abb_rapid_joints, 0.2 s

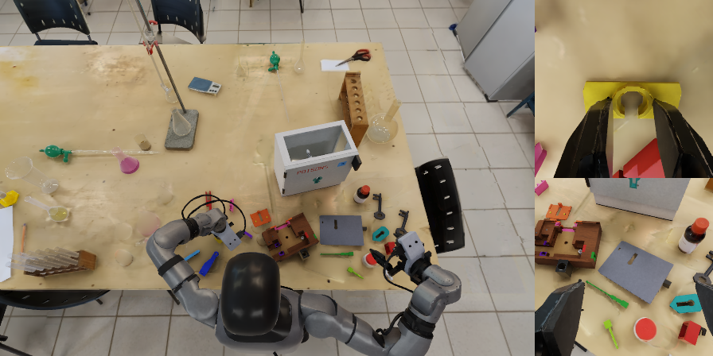R joints 41 -68 -83 -6 40 49 86, 168 -342 251, 68 42 -61, 51 -86 -2, 80. L joints -105 61 -123 -8 -10 2 -47, 258 148 15, -1 -1 -100, -68 73 0, 27. Camera -12 -25 1024, 44 1 -90, 0 -100 -1
T_ROB_R: MoveAbsJ [41.0,-68.3,-83.1,-6.2,40.1,49.3,85.5], vmax, fine, tool0;
T_ROB_R: g_MoveTo 79.8;
T_ROB_L: MoveAbsJ [-104.6,61.0,-123.4,-8.0,-9.6,2.3,-47.4], vmax, fine, tool0;
T_ROB_L: g_MoveTo 27.3;

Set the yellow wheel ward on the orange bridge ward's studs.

T_ROB_L: MoveAbsJ [-105.1,61.6,-123.4,-8.7,-9.5,2.3,-47.6], vmax, fine, tool0;
T_ROB_L: g_MoveTo 16.1;
